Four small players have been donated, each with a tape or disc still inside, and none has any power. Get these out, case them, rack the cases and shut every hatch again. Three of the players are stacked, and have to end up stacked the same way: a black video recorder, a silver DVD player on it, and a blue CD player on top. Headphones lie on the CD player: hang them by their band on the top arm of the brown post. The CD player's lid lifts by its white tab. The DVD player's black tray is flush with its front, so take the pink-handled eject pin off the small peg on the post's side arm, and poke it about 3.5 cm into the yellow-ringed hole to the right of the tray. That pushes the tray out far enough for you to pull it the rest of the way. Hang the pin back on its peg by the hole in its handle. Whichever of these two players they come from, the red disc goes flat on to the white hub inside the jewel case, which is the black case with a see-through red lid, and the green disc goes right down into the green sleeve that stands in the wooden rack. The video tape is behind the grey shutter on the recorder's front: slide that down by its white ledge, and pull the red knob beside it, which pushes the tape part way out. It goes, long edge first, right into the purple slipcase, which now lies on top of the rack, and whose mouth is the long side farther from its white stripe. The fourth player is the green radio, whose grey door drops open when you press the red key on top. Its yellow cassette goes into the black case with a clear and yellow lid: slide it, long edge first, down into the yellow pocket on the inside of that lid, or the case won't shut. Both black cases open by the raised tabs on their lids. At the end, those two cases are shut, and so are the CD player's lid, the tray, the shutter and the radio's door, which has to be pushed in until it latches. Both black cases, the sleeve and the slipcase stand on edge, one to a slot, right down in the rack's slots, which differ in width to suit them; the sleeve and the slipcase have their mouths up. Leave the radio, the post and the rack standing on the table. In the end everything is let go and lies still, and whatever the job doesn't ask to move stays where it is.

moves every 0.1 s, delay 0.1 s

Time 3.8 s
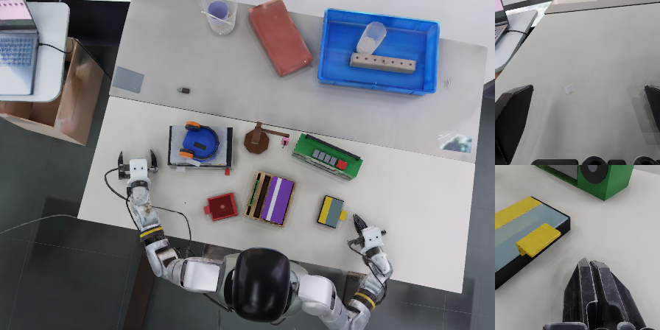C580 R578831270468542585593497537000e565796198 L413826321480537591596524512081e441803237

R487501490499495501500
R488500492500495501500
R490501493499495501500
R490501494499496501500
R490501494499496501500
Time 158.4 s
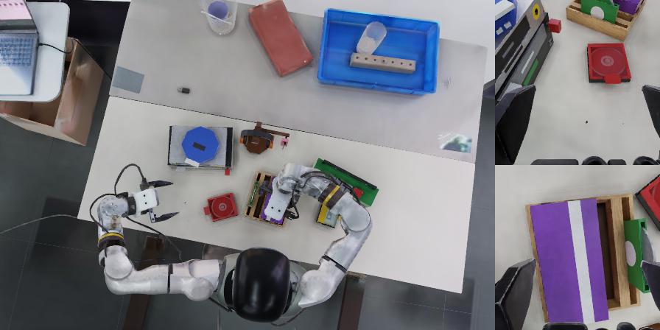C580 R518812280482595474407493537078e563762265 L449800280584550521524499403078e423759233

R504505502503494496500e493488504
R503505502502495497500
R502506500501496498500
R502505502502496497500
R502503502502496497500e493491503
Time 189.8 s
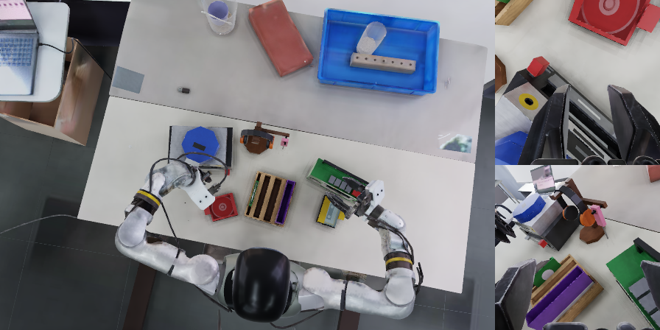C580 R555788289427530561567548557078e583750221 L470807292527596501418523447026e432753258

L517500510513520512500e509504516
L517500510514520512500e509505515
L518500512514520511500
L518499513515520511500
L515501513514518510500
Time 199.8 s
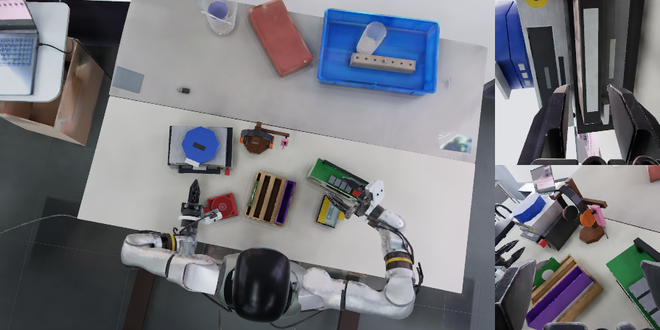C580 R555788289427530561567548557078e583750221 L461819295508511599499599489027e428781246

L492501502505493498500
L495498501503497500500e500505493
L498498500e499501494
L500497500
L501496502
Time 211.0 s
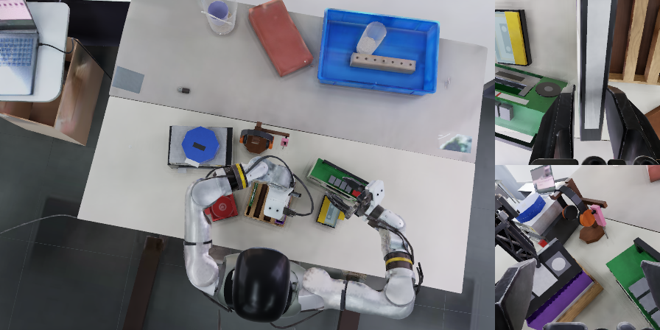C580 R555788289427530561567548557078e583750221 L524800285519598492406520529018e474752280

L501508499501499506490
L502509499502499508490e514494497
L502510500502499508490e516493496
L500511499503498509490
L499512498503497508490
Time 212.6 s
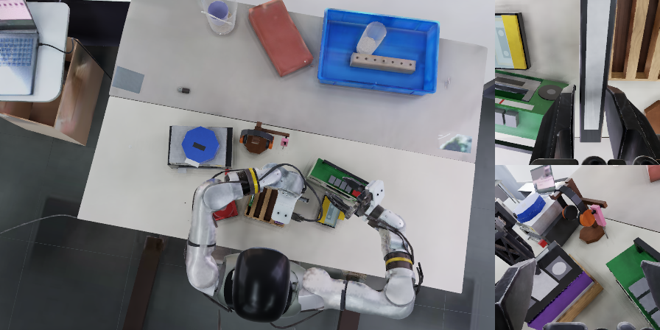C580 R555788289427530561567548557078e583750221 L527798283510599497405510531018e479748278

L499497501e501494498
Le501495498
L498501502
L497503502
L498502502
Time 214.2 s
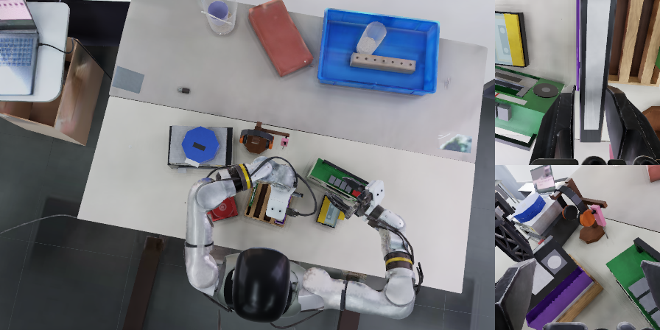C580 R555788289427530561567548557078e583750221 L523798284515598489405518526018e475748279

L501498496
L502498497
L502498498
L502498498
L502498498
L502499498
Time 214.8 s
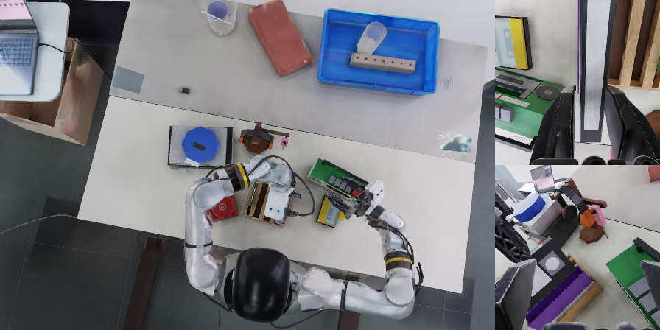C580 R555788289427530561567548557078e583750221 L523797284517598489406519527018e474748279

hold
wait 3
L500503500
L500506500
L500506500
L499508501
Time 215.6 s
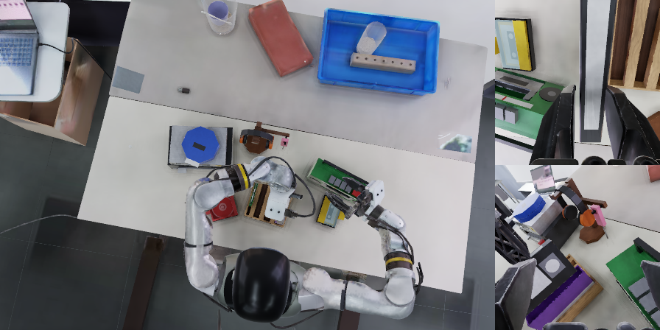C580 R555788289427530561567548557078e583750221 L524798283518598489406520528018e474749279

L499510501
L498509501499500502490
L498506501
L498503501
L496502503
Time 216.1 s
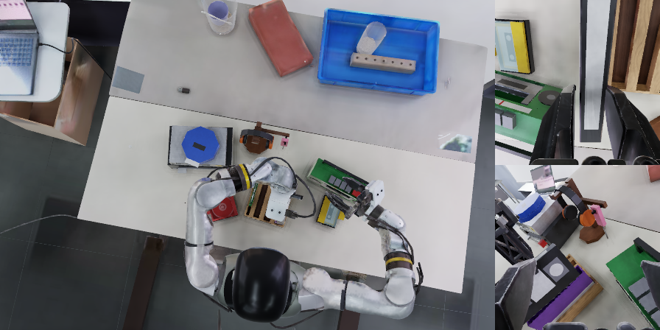C580 R555788289427530561567548557078e583750221 L524800283517598488406519528018e475750279

L496503505
L496502507
L495502508
L496502505
L497502502
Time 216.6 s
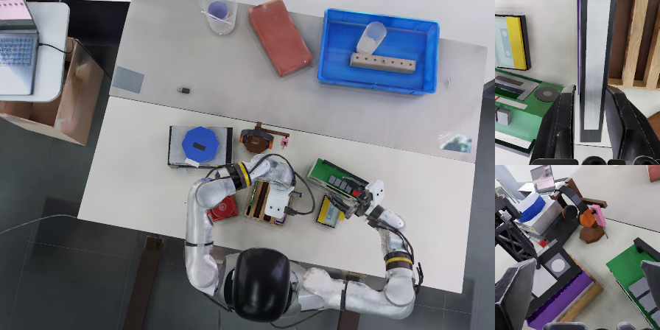C580 R555788289427530561567548557078e583750221 L523800285517598488406519528018e476750279

L499504501501500503490
L501506500501500505490
L502508500502499507490
L502507502503498508490
L502506501504498508490
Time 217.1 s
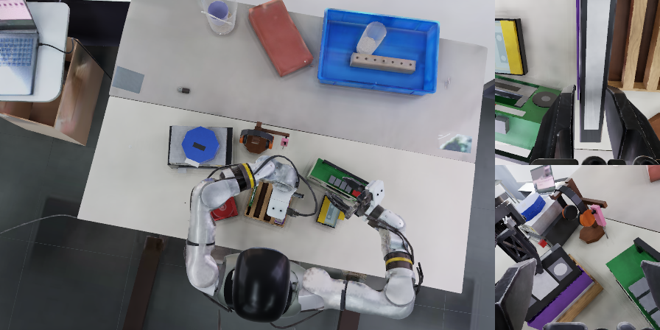C580 R555788289427530561567548557078e583750221 L525802284509599490405512529018e479750279

L502505499505498507490e513491494
L501504500505498506490e511489494
L500506498504499506490
L499509498503499506490
L499507499503498505490
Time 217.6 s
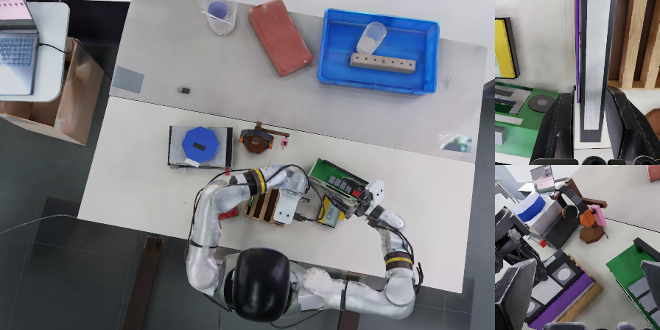C580 R555788289427530561567548557078e583750221 L526804283502600496404503529018e483748277

L498508501503499503490
L497509502
L497509503
L497509502
L497511502
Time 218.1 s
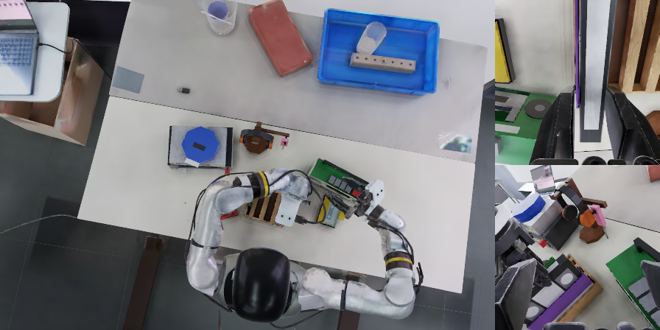C580 R555788289427530561567548557078e583750221 L526806282500600498404501529018e485748277

L498511502
L498511502
L498511502
L498510502
L498510502
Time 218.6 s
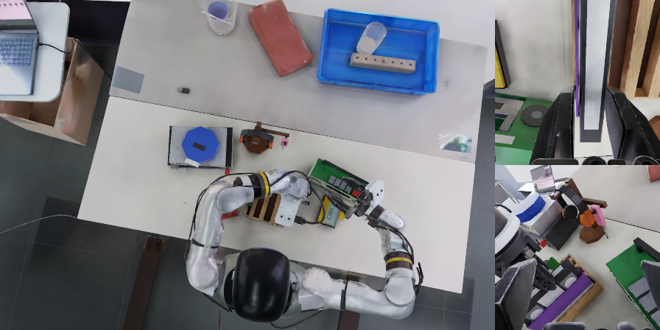C580 R555788289427530561567548557078e583750221 L526810282500600498404500529018e485750277

L498511501
L498511501501499502490
L498508501
L498505501
L497503502
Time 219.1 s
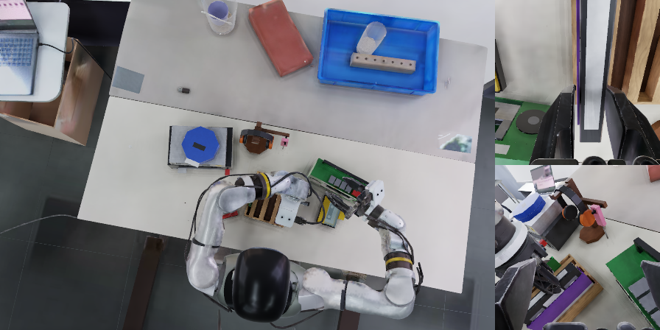C580 R555788289427530561567548557078e583750221 L526812282499600499404499528018e486751277

L497503501
L497503501
L497503501
L498502502
L498501502
L499501502
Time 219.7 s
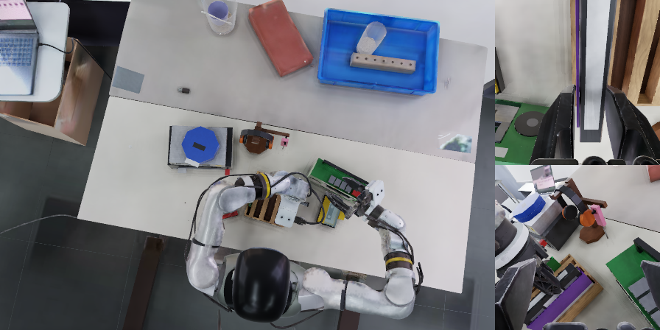C580 R555788289427530561567548557078e583750221 L526813282499600499404499528018e486751277

hold
hold
hold
hold
L500500500500501500514
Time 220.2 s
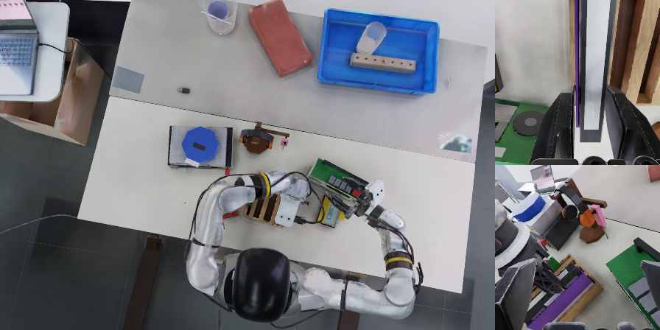C580 R555788289427530561567548557078e583750221 L526813283499600499404499527018e486751277

L500500500500501500510
L500500500500500500507
hold
L500488499
L500477500
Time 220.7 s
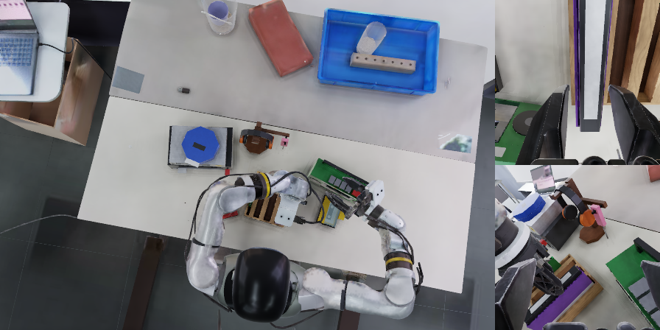C580 R555788289427530561567548557078e583750221 L526813283498600499404498528028e484750278

L498475502499494493500
L496480504499489488500
L492488507501484485500
L493493504501485485500
L489496507502484485500
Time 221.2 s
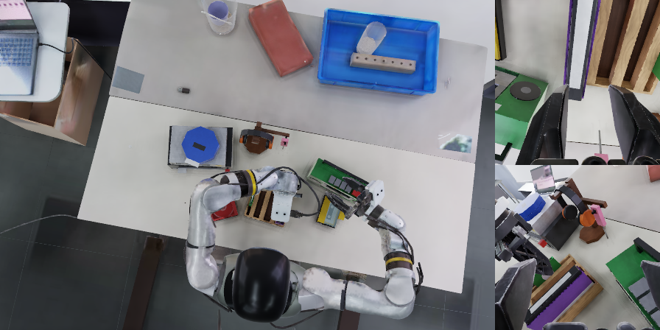C580 R555788289427530561567548557078e583750221 L522805286516599501402516507028e473746277

L488499508503485485500
L486500509504484485500
L485503506503484486500
L484504506503484486494
L483505505504484486494
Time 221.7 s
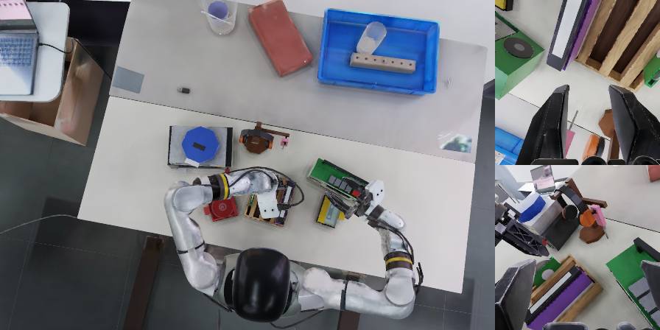C580 R555788289427530561567548557078e583750221 L516804291534593512408535485026e459745275

L482505505505485487493
L480505505505484487495
L479507504505484487494
L479508501505484487500
L477508500506484488494
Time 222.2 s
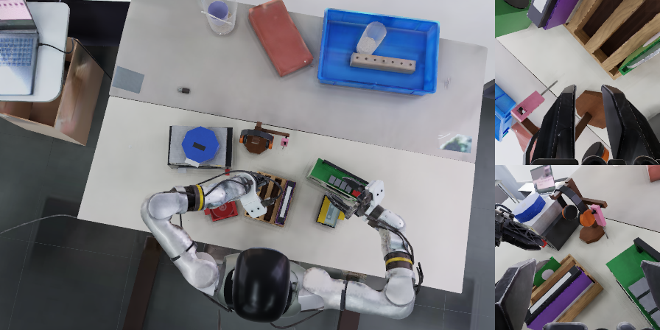C580 R555788289427530561567548557078e583750221 L506807294546584529424555464016e445748270

L476509498506484489495
L474511497506483489495
L474513495506483489500
L471515494506483490500
L470516492506483491500
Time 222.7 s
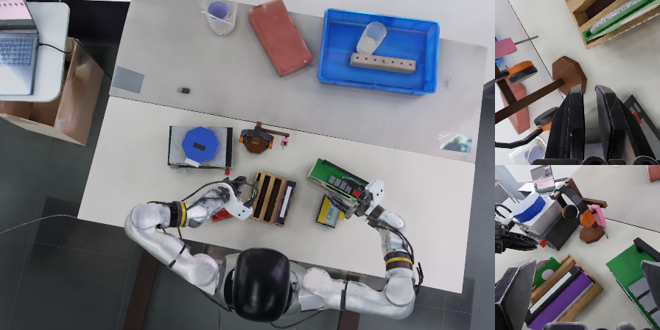C580 R555788289427530561567548557078e583750221 L491813295546571553450570449008e435754262

L467516494507482493500
L467515494507481494500
L479509495505488496500
L479508497504488496492
L473510499504486496492
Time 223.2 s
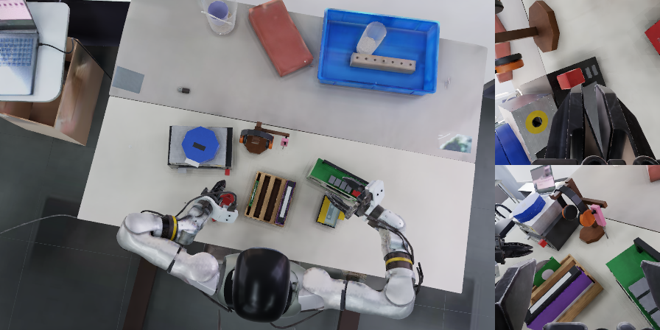C580 R555788289427530561567548557078e583750221 L478819294536563569468577445000e430759257

L476510498502488497500
L474509501504487497500
L471509503505485497500
L474510501503487498500
L475508503504487498500
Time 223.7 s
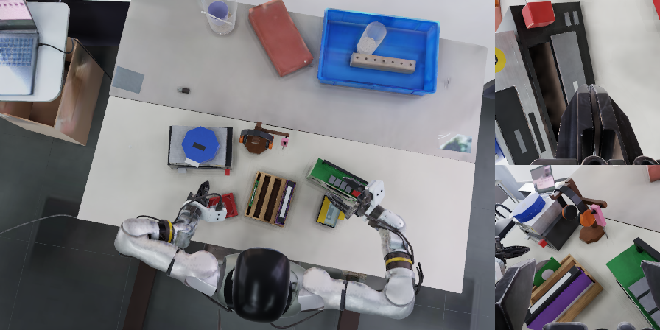C580 R555788289427530561567548557078e583750221 L465824296521558579482582445000e429761254

L474508503504487497500
L472509503504487497500
L485505502502492498500
L487504501502494499500
L488504500501494499500
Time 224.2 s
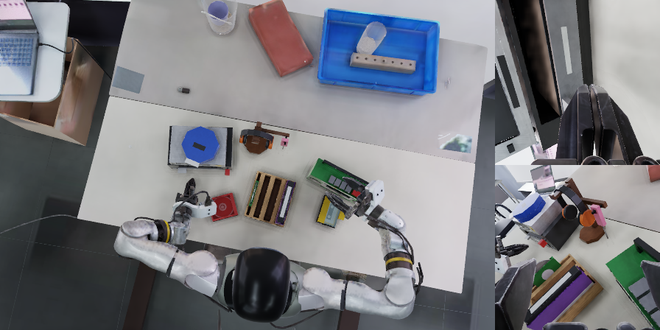C580 R555788289427530561567548557078e583750221 L457826298510553584491585448000e428763253

L486505499501494498500
L489504499501495498500
L491504498501496499500
L492504498500496499500
L493504498500496499500
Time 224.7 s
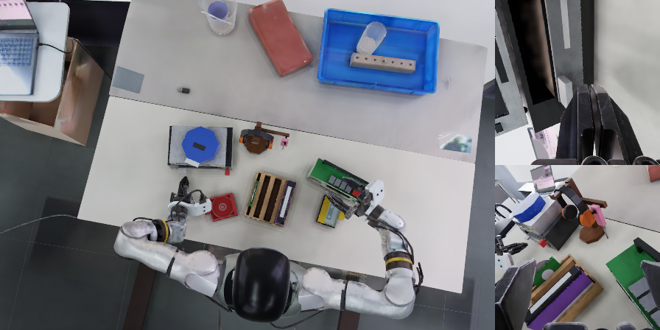C580 R555788289427530561567548557078e583750221 L451827299504550586496586450000e428764253

L493504498500496499500
L493504498500497499500
L497504497
L500503496
L501502495
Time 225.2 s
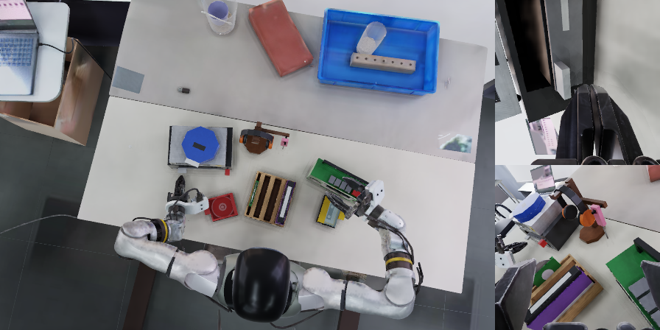C580 R555788289427530561567548557078e583750221 L449828300500549587498587451000e428764253

L501502495
L501502495
L501502495
L501502496
L501501497
hold
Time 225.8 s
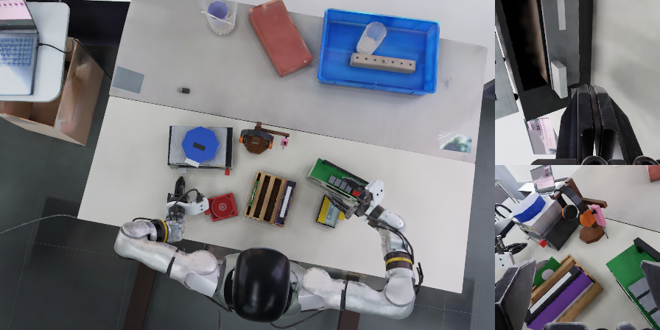C580 R555788289427530561567548557078e583750221 L449828299501550587499587450000e428764253

hold
hold
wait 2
R498503497502494494500
R497507493504489488500
R496510492506485484500
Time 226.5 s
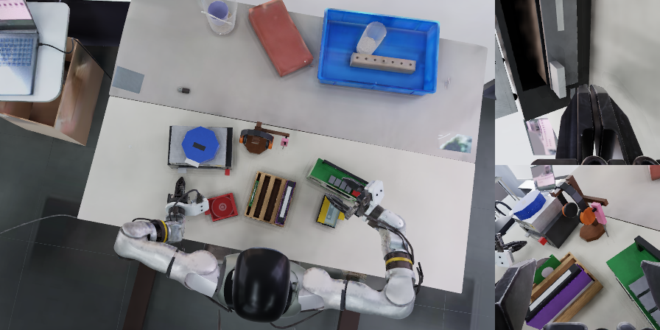C580 R555789288425534557566544560078e583750222 L449828299501550587499587450000e428764253

R496509493507484483500
R496509493507484482500
R497509492507483482500
R497509492507483482500
R498509493507483483500
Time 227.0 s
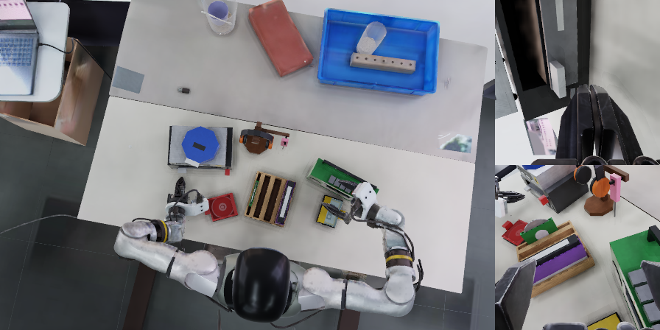C580 R553795284424550541556519580078e583751223 L449828299501550587499587450000e428764253

R498509493507483483500
R498509493506483483500
R498509492506483483500
R498509492507483483500
R497510492507483483500
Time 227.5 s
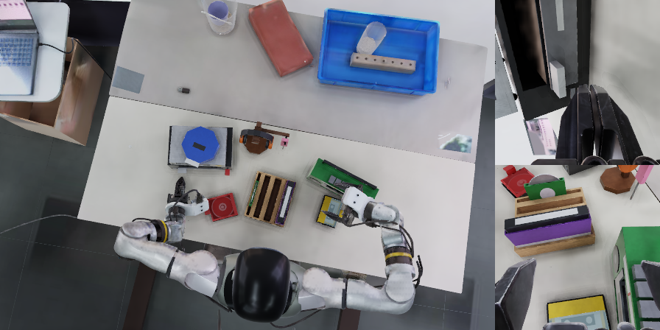C580 R553799280430566528537500593078e584751224 L449828299501550587499587450000e428764253

R497509493507482484500
R497510493506482484500
R498510493506482484500
R499510492507482484500
R498509493507482484500
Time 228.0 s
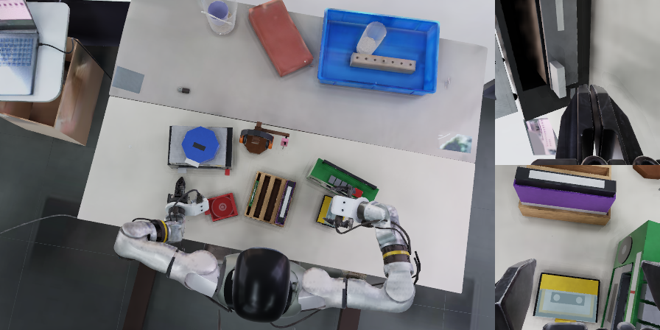C580 R553805276442580518511486598078e584751225 L449828299501550587499587450000e428764253

R498509494507482484500
R499509494507482484500
R500510494507481484500
R500510494507481484500
R499510494507481484500
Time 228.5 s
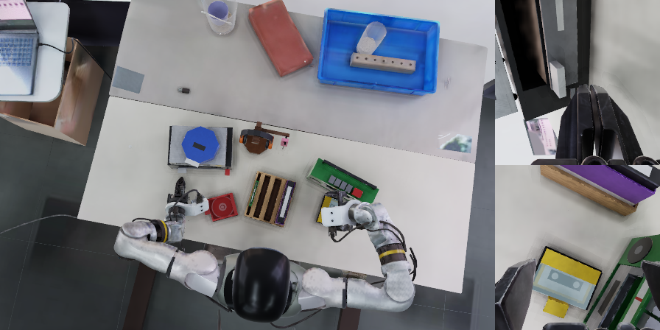C580 R554809273459590513480478595078e584751225 L449828299501550587499587450000e428764253

R499510494506482485500
R500510494506481485500
R501510495507482485500
R501509494507481485500 L501501507
R501509494507481485500 L502502513
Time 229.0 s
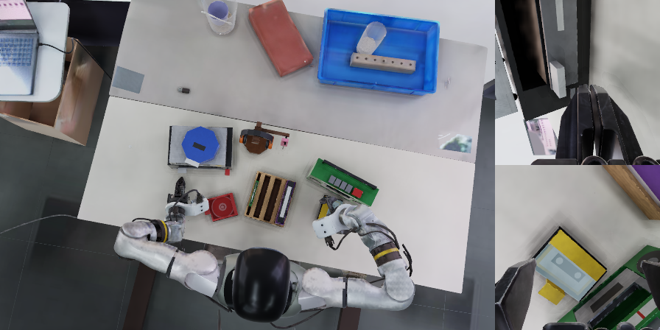C580 R555813270475596512453477585078e584751226 L449828299501550586499586450000e428764253

R502510494507481485500 L501501518
R502510494507481485500 L500499519
R502511493506481485496 L499498513
R502511492506481485500 L500498508
R502512491506481486500 L501492505
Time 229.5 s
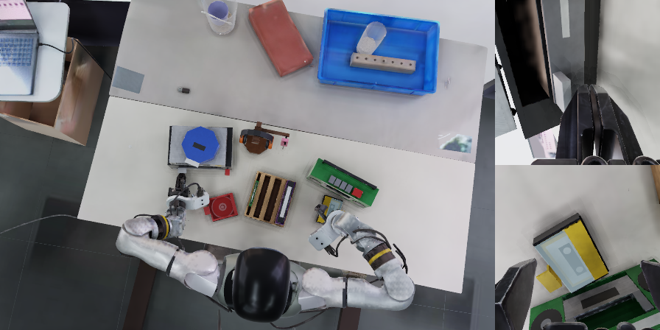C580 R557818267494598518425484564075e584752226 L449829303501551586498586449000e428764254

R502512491506481486500 L501487505
R502511492506483487500 L502484504
R501510493506485488500 L502486503
R500509493504487490500 L502486504
R499509494504488492500 L502487504
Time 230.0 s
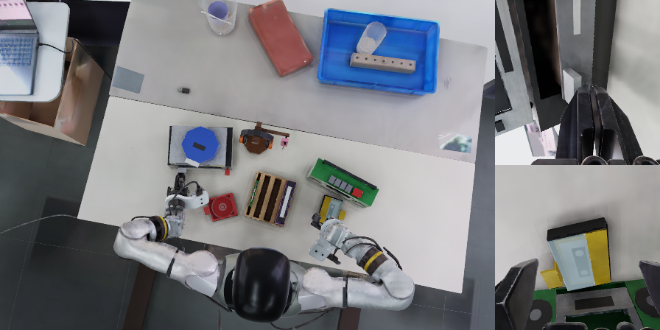C580 R558822265506596526412493546075e584753226 L449825303501552586499586448000e428762253

R499508494503489493500 L503487504
R499508493503489493500 L503488505
R499507494503490493500 L503488505
R499505495501493496500 L502491505
R498503496500497499500 L503493505
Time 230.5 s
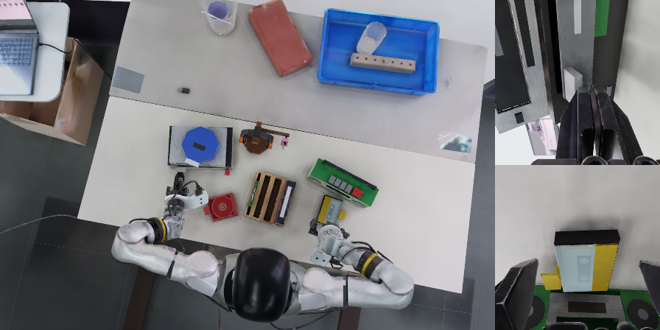C580 R559824264512594533406500533075e584755226 L449822303500552585499585448000e427760251

R498502496 L502494506
R498502496 L502494506
R498502496 L502495506
R498502496 L502495506
R498501497 L502495505
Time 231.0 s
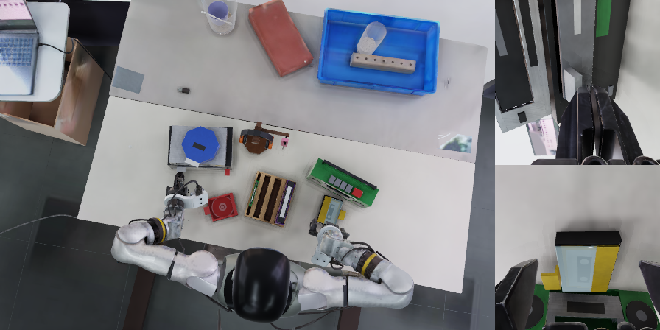C580 R559824264512594532406501533075e585755226 L449822303501552585499585448000e427759251

R498501498 L501496504
L500497503
L500498502
L501498502
L501498502
